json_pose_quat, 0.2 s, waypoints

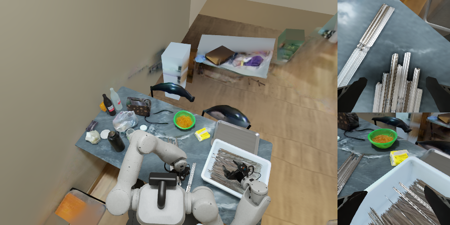R 255 -403 275, 75 32 -58, 37 -93 -3, 82. L 201 -102 82, -18 -8 -98, -30 95 -2, 82. Camera -113 -37 1370, 56 3 -83, 5 -100 0
{"right": {"position": [0.255, -0.403, 0.275], "rotation": [0.098, -0.875, -0.163, -0.446], "gripper": 0.082}, "left": {"position": [0.201, -0.102, 0.082], "rotation": [0.098, 0.153, -0.983, 0.024], "gripper": 0.082}}

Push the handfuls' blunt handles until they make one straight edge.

{"left": {"position": [0.184, -0.086, 0.085], "rotation": [0.101, 0.085, -0.991, 0.008]}}
